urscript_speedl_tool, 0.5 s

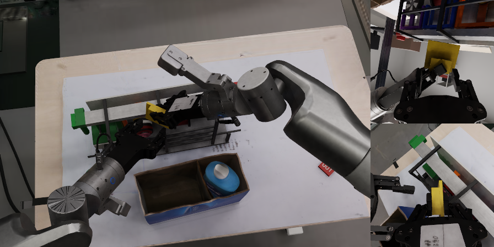R -56 777 322, -75 64 16, 41 27 87, 17. L -75 765 274, 43 53 73, -90 19 39, 48. Camera 1030, 0 93 36, 100 0 0

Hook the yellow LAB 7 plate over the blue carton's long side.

speedl(in_tool([-0.050, -0.051, -0.014, 0.24, -0.06, -0.49]), a=5) # right
rq_move(255) # right
speedl(in_tool([0.051, -0.016, -0.026, 0.26, 0.10, -0.91]), a=5) # left
rq_move(138) # left
